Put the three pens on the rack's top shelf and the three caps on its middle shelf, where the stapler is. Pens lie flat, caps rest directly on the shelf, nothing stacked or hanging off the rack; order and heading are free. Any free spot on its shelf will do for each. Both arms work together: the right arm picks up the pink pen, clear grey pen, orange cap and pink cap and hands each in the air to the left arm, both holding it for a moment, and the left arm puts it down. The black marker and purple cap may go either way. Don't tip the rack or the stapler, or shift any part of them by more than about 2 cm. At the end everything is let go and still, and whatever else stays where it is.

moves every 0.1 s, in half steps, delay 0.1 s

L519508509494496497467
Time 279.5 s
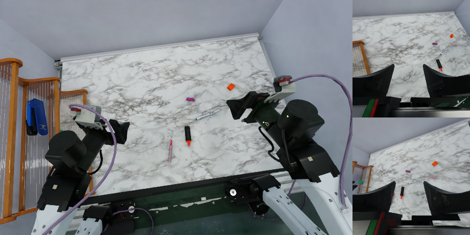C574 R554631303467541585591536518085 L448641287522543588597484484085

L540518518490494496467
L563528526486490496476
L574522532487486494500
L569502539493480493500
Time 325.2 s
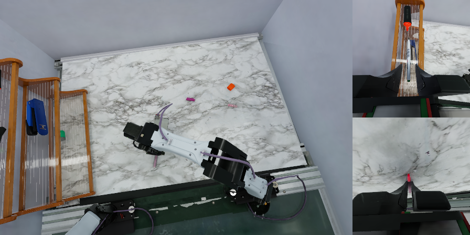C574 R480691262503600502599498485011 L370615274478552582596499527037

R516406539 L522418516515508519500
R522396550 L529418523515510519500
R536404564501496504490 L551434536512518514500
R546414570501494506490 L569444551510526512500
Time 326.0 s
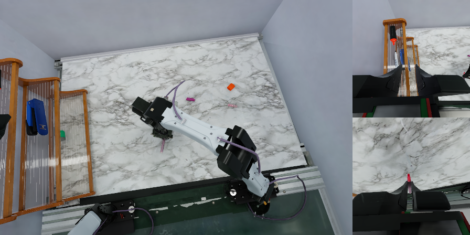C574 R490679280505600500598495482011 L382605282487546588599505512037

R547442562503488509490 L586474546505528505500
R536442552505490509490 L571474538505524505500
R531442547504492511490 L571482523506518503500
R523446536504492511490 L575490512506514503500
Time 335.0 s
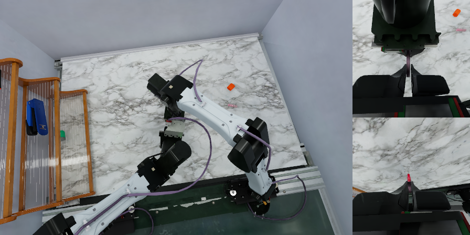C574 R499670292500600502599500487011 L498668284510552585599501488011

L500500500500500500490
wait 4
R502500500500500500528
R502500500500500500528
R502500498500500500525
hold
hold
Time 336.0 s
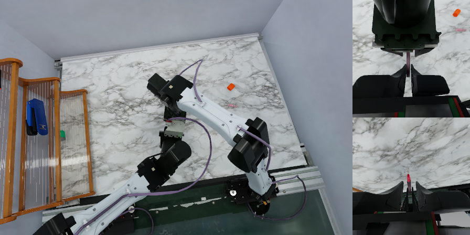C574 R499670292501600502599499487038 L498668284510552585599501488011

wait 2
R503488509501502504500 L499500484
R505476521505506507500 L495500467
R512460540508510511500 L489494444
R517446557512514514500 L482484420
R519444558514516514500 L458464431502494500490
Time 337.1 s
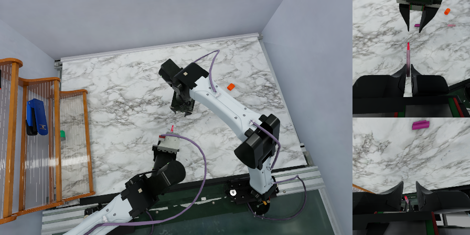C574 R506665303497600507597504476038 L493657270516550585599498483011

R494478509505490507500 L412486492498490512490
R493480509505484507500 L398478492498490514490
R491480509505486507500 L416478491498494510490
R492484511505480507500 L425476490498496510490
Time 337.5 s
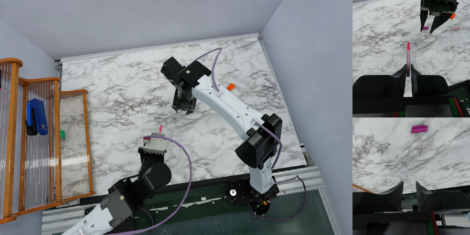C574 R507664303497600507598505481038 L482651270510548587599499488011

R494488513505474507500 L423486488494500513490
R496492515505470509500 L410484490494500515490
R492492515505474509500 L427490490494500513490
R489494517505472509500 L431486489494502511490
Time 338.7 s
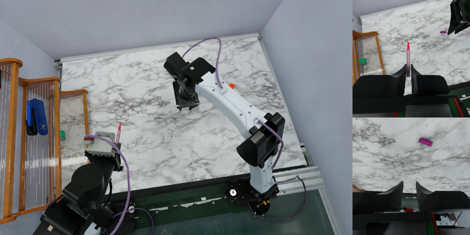C574 R510663307491599509598507519038 L448635267502548588600505495011

R486518524505464509500 L448464494495510505490
R486520522503466507500 L447466500493506505490
R488522524505462507500 L448456498497508504490
R490526527505458507500 L454454495497512504490
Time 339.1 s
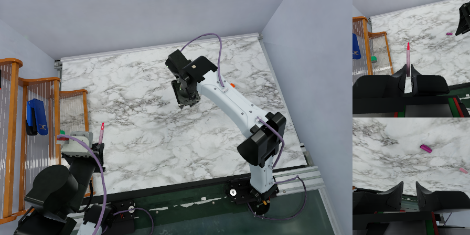C574 R510664309489599510594507534038 L439630266499549587600507497011

R488524526505462507500 L462462494500512502490
R487526528505460505500 L457456491502512502490
R487530528505456505500 L461454490504516503490
R486528524503462505500 L467458491504514503490
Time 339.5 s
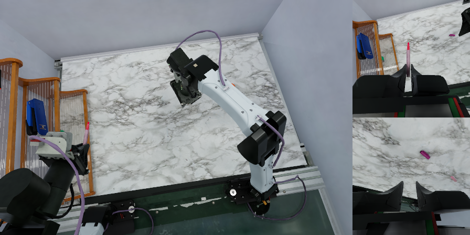C574 R511665312486598511586506550038 L429624264498549587600508498011

R485524528505460507500 L462450494503514505490
R485522532507460507500 L466450497501518504490
R483520532507464509500 L466454499499514504490
R483520534507462509500 L456454499500512502490
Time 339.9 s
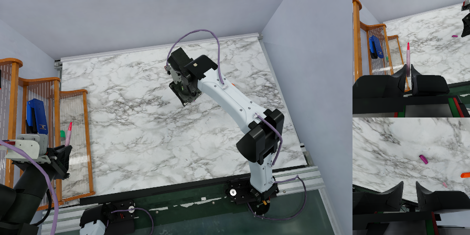C574 R513667315485598511576505565038 L419616263495548588599511500011

R483520534507462509500 L460456498500516502490
R481520533509462509500 L454452497500514500490
R481520533509462509500 L448450496504512501490
R479520533509462509500 L451454492504514499490
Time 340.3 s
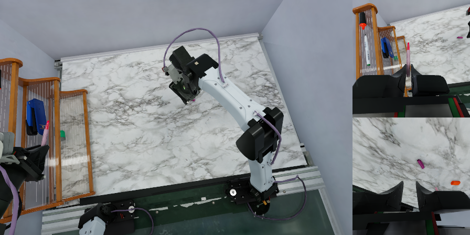C574 R513668318482598511564503576038 L409609262495548587599512500011

R481522533509460507500 L445454487506510499490
R480522527505470507500 L471464489506512499490
R479520529507470507500 L473476482506504499490
R479518531509468509500 L466488470507494497490
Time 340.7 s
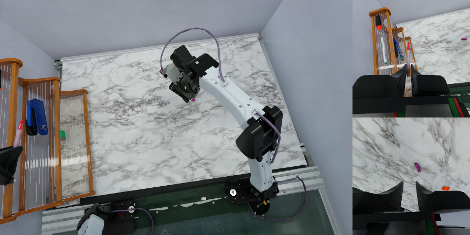C574 R514669321481597511552501585038 L399604260493547588599512501011

R479518533509466509500 L447488461507482497490
R480520535511462510500 L438488456505476497490
R480522535511458508500 L440490454505474497490
R479522533509462507500 L450492458505476497490
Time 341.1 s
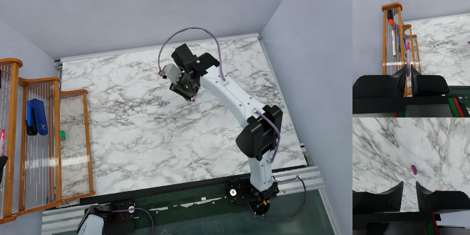C574 R514669324478597513538496592038 L389604252479546586598512517011

R477538531505464507500 L456506459503478492490
R475550528501468506500 L465516464502482490490
R476554527499472506500 L469522467502484488490
R476548525499478506500 L474528472500486486490
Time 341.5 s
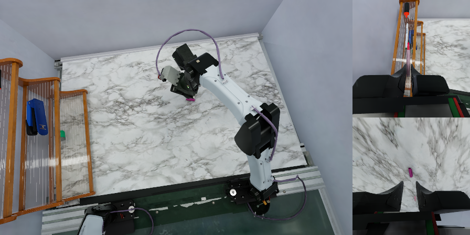C574 R514674327477597511524495597038 L381604245467546582594512531011

R477536521501482506500 L483530481502492486490
R475530518501488508500 L488532488502494484490
R475530514499492508500 L493532493502498486490
R476532512497496508500 L495528495502498486490
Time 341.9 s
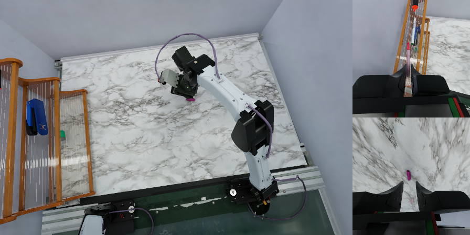C574 R514677328478597510518494598038 L379607241463548580592509537011

R476536510495496507500 L495526495502498486490
R478536509495498507500 L493526495502498486490
R478534509495498507500 L493528495502498486490
R479530507495498507500 L495530495502498486490
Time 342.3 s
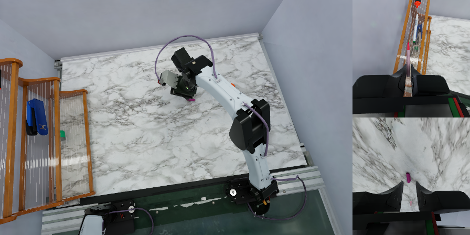C574 R514681329479597508517496598038 L378609240463550578592507539011

R478526509497498508500 L498524498502500488490
R479520507497498508500 L500518500504502490490
R479516507499498508500 L500512502504502490490
R479514507499498508500 L500512502504502490490
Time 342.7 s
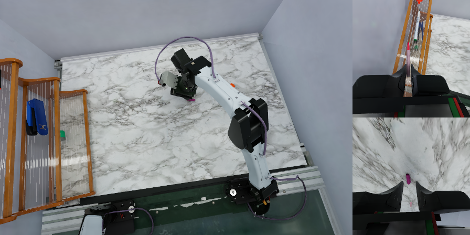C574 R514682329479598507517497598038 L377610239462550578591506540011

R481516507499498508500 L501512504504502490490
R481516505499498508500 L501512504503502492490
R481514505497498508500 L504510503503502492490
R485510504497500506500 L504508503503502494490
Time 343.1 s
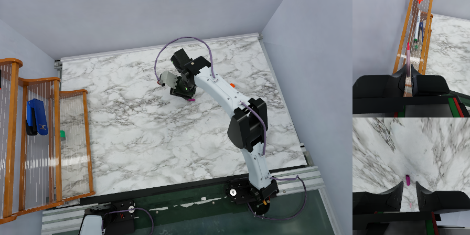C574 R512684329477597506517497599038 L377611240464551578592504540011

R491504503 L502504502
L502502502
R500496498
R502496498
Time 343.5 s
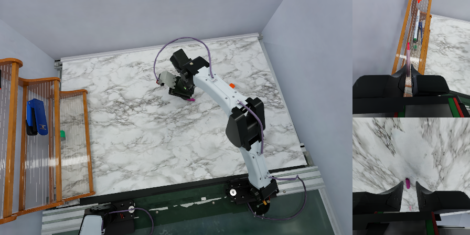C574 R511685330475597506516498599038 L377612240465550579592502539011

R502496498
R502496498
R502496498
R502496498
R502496498
R502496498
R502496498
R502496498
R502498498
R502498498
R502498498
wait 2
R509506495496500497500 L500506498
R513514492495500495500 L500508498500500498490
R516520488493500495500 L500510498
R516522488493500495500 L498504498500500498490
R514528488493500495500 L498502498
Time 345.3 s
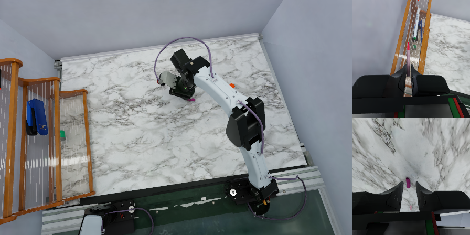C574 R512685329476597504517500599038 L377614240466551579592500539011

R512530488493500495500 L498502498
R510534489493500495500 L498504498500500498490
R510536489493500495500 L500504498
R509536491495500495500 L500504500
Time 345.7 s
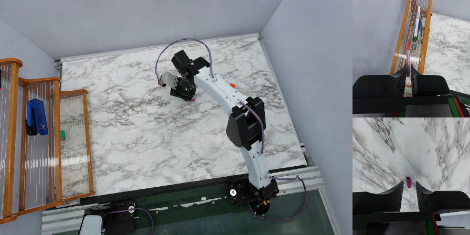C574 R513686329477597503517501598038 L377614240467552579592499540011

R507536491495500495500
R505532495495500495500
R502526498
R502526498
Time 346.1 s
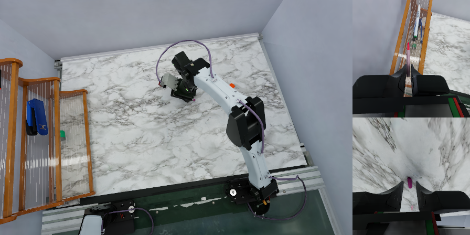C574 R514687328478598502518502598038 L377615240467552578592498540011

R502526498
R502524500
R502522500
R502514502
R499500504
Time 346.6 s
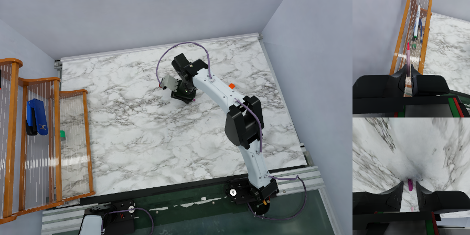C574 R514690327480598500518504598038 L377615240467552579592498540011

R499500504
R499500504
R499500504502500500462 L498498498500500502531
R499500504502500500462 L498498498500500502531
R500500502502500500475 L498498498500500502528
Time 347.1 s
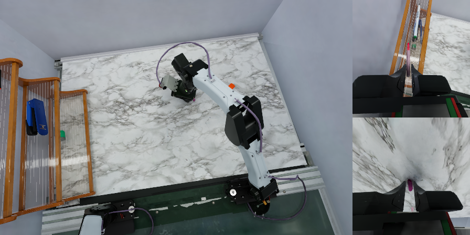C574 R514690327479598500518503598011 L377615240467552579592498540038

R500500502502500500490
R500500500500500500490
R502500498500498500490
R503500496
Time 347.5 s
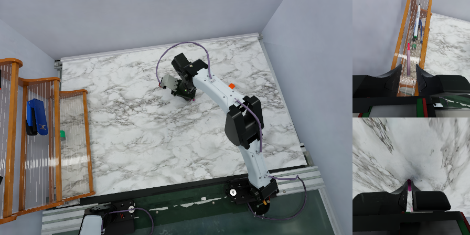C574 R514690328479598501518503598011 L377615239467552579592499539041

R501474496 L502468500500498510500
R497448495 L504436501503498523500
R496420489498502500490 L509424507504502525500
R492394485500506500490 L514422516504506527500
R492386476498508500490 L519436523503510521500
R498414473496506497490 L515460521502510512500
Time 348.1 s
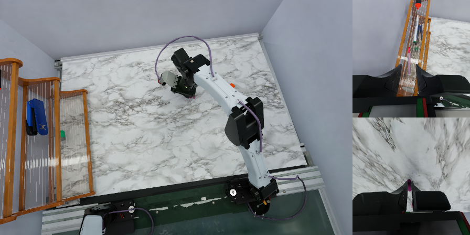C574 R513681329479598502520502598011 L379606240463546581592508538041

R494432463494516497490 L527466537502518511500
R489456452493528495490 L543468551503526509500
R487462451493530495490 L546468556503530509500
R484460449495534495490 L554470557503532509500
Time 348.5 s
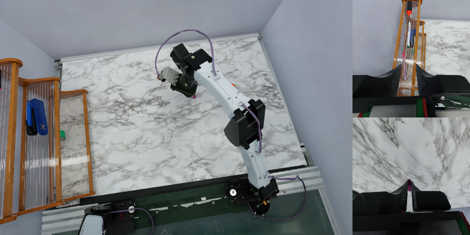C574 R513677325482598500530506595011 L384604247472545585596510526041

R483456451497540495490 L558478556501534506500
R486454457501536496490 L557486551501532504500
R484448459502538498490 L563490548502532502500
R482446461504540499490 L568494545500530502500
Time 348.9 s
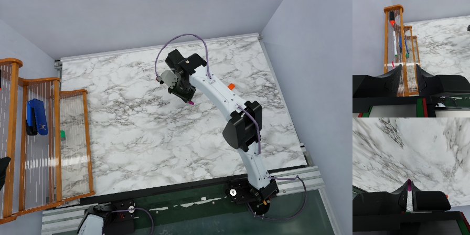C574 R512678319487599498546508589011 L392603255486545588599511510041

R481446465504538501490 L570496543500530502500
R479448466506538501490 L575510536500522502500
R479452466506538501490 L571526523500512500500
R481454467506540499490 L570536519498506498500
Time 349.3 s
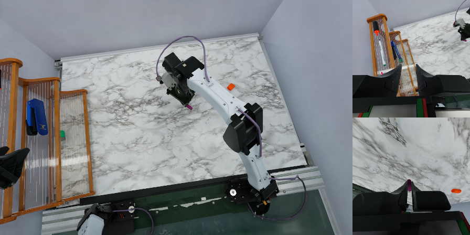C574 R510677314490599498561508579011 L405605261502545589599512492041

R479454468508540501490 L567536515502500498500
R478454470508540501490 L560534516507496497500
R478454470508540501490 L556538515507492495500
R476452470510544502490 L552536516509490495500
